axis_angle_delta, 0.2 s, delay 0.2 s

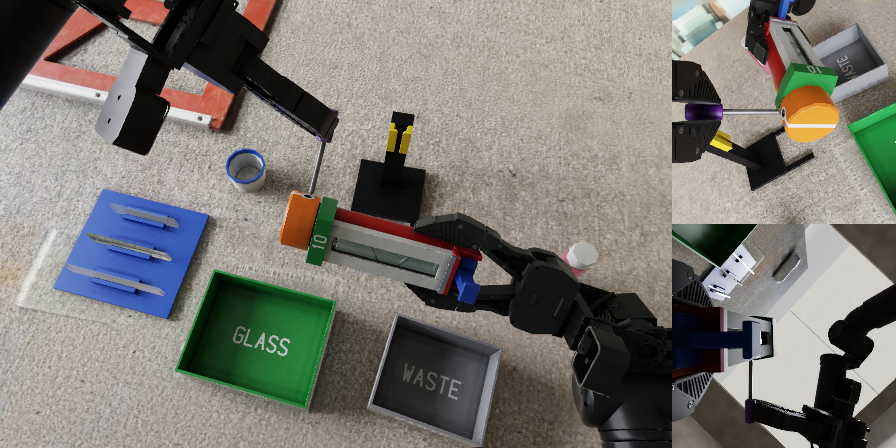R 389 -39 206, 8 100 2, 71 -7 70, 52. L 462 92 310, 17 -56 -81, 47 77 -43, 16. Camera 157 -5 761, 40 10 -91, 25 -97 0

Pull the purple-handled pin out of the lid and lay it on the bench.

right position: 0.0 0.0 0.0; rotation: 0.50 -0.71 0.50 0.1; gripper: 3.8
left position: 4.6 1.8 -1.9; rotation: -0.02 0.46 0.89 20.4; gripper: 0.1
